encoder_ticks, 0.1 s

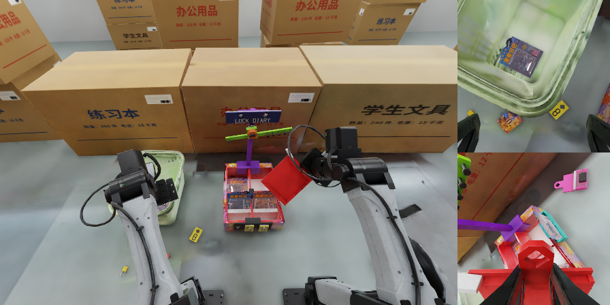R joints 2 74 92 -66 -4 47, 324 -179 325, 67 9 -74, -49 -70 -53, 26. L joints 25 73 87 -78 1 2, 247 313 273, 42 17 -89, 38 -92 0, 95. Camera -71 69 822, 68 1 -73, -1 -100 -2
2066,2894,3098,1298,1999,2579,26,2332,2874,3042,1160,2058,2073,95

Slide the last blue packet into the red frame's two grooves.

2075,2869,3099,1327,1998,2602,14,2332,2874,3042,1160,2058,2073,96
